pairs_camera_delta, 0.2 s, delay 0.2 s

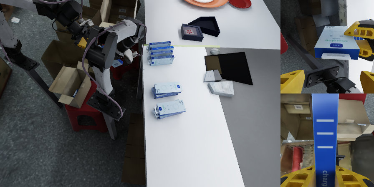R -156 -217 916, -66 27 70, -18 85 -49, 18. L -257 -262 864, 57 50 64, 80 -16 -58, 66. Camera 865, 7 -48 -87

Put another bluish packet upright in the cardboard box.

R: grip=-5 | L: position x=+3 y=-5 z=-3 rotation rx=+0.8 ry=+0.2 rz=-1.2 grip=+1
